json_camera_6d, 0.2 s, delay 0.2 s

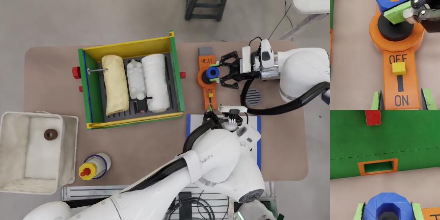R 182 -142 758, -89 3 46, -1 -100 5, 49. L 192 -8 746, -6 -66 75, 100 -9 1, 42. Camera 845, -1 -6 -100
{"right": {"position": [0.182, -0.142, 0.758], "rotation": [-0.457, -0.040, -0.889, -0.006, -0.999, 0.048], "gripper": 0.049}, "left": {"position": [0.192, -0.008, 0.746], "rotation": [-0.061, -0.748, -0.661, 0.996, -0.087, 0.007], "gripper": 0.042}}

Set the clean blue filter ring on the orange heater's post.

{"right": {"position": [0.180, -0.139, 0.767], "rotation": [-0.466, -0.052, -0.883, 0.005, -0.998, 0.057], "gripper": 0.009}, "left": {"position": [0.192, -0.008, 0.745], "rotation": [-0.058, -0.746, -0.663, 0.996, -0.086, 0.009], "gripper": 0.042}}
